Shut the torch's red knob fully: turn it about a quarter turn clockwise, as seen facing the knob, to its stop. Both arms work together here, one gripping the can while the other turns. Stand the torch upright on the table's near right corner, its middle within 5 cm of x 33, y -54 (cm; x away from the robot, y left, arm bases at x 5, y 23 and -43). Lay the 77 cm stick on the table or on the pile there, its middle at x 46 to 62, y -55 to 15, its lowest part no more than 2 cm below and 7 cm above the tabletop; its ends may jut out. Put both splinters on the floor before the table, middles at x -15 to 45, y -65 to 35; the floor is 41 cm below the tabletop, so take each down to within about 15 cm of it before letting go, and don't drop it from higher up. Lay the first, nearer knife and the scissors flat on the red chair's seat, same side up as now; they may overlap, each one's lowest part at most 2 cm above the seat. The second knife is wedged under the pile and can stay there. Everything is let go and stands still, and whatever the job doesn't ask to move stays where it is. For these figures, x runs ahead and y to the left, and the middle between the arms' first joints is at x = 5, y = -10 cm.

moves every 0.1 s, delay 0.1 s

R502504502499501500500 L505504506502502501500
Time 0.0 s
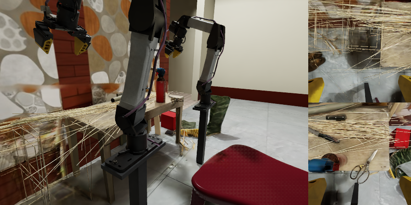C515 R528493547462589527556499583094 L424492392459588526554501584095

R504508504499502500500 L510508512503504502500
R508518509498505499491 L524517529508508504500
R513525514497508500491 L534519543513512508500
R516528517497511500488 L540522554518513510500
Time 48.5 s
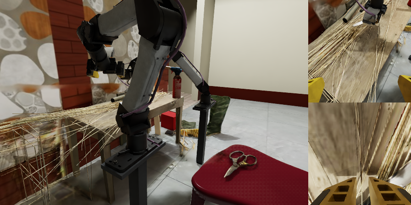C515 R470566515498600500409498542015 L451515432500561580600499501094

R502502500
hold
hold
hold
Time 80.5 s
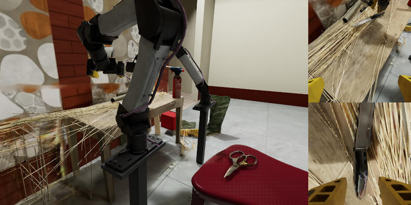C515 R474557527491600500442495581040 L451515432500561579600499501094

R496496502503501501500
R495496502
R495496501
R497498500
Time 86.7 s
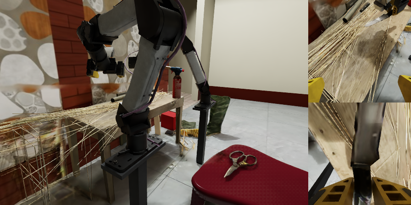C515 R489546505503600499440503580022 L451515432500561579600499501094

R517486472501502504490
R523488467500502503490
R516487474500501504490
R515487473500501505490
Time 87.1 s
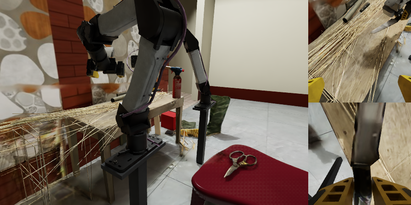C515 R494544495504600499439503579022 L451515432500561579600499501094

R516489472500502504490
R522491467501502503490
R516491473501501504490
R517492474500502504490
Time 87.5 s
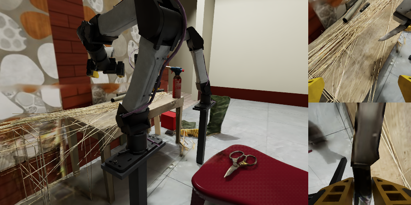C515 R500543484504600500437503578022 L451515432500561579600499501094

R519493474500502504490
R522494469500502504490
R517493474500501504490
R516494475500502505490
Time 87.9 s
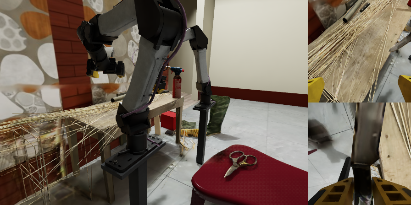C515 R506543476504600500437503577022 L451515432500561579600499501094

R517496474500503505490
R522497470500503504490
R516496475499502505490
R516497476499503505490
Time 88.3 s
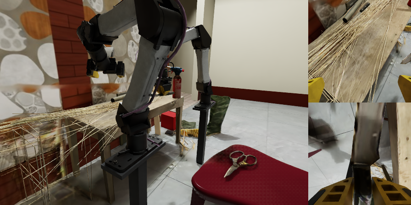C515 R513544466504600501436502576022 L451515432500561579600499501094

R517498475499503505490
R521499469499502505490
R516498475499502505490
R516499476499503505490
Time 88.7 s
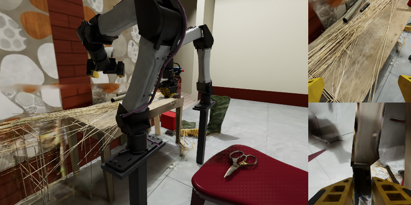C515 R521545455504600501434502575022 L451515432500561579600499501094

R517500475498503504490
R521502470498503504490
R516501476498502504490
R516503476498503504490
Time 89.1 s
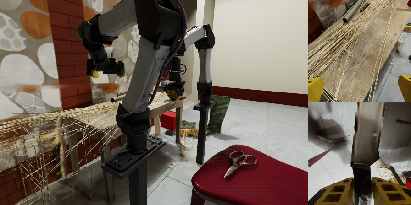C515 R527546446503600501434501575022 L451515432500561579600499501094

R517505474499503503490
R521508470499503503490
R516508476500502503490
R515509476499503503490
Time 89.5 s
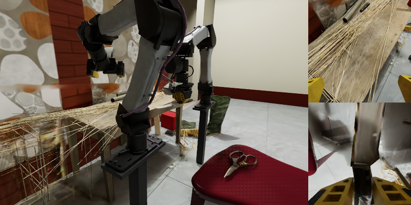C515 R535548438502600500433501574022 L451515432500561579600499501094

R516509474499503503490
R519511469499502503490
R515508474499501503490
R513506472498502504490
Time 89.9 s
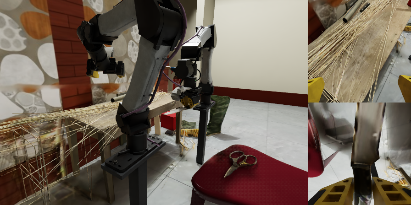C515 R541551431503600502433501574022 L451515432500561579600499501094

R513505468496503504490
R517507463496502504490
R514506470497502504490
R514506471497502503490
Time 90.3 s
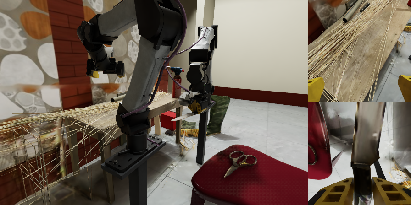C515 R549555423503600502432500573022 L451515432500561579600499501094

R515506470497503503490
R520508465497502503490
R516506471497501503490
R517507472497501503490
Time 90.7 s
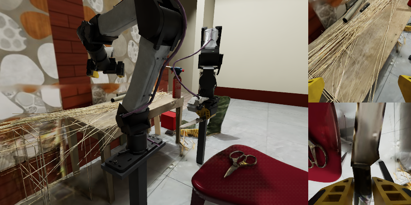C515 R557559414503600503431500573022 L451515432500561579600499501094

R517507471496502503490
R521509465496502503490
R517507472496501503490
R518507472497501503490
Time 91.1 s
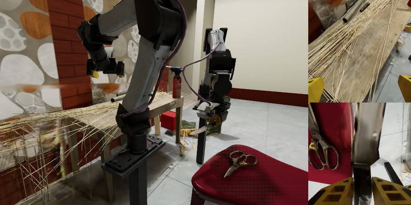C515 R565563406503600502431500572022 L451515432500561579600499501094

R518508471497502503490
R522510466497501502490
R518508475498501502490
R519509476498501502490
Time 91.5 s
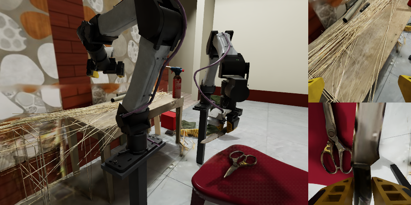C515 R571566398502600501431501572022 L451515432500561579600499501094

R519508474498501502490
R523511469498501502490
R519508477
R521509480
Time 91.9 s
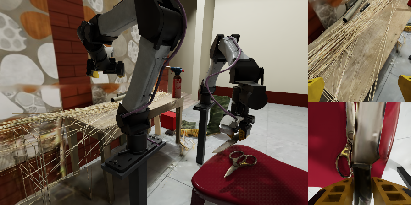C515 R580570389502600500430502571022 L451515432500561579600499501094

R521509479
R524512473499501502490
R520510480
R521510483
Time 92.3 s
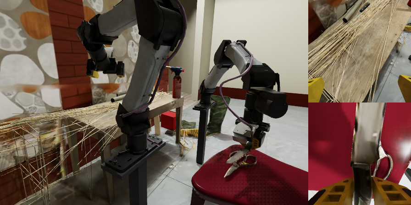C515 R588575381503600499429502571022 L451515432500561579600499501094

R521510481
R523511475500500502490
R518509483
R514512491502500503490
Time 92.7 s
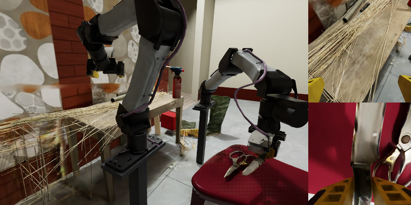C515 R596579373503600498429503570022 L451515432500561579600499501094

R509512495502501503490
R507513491
R505511494
R502510497
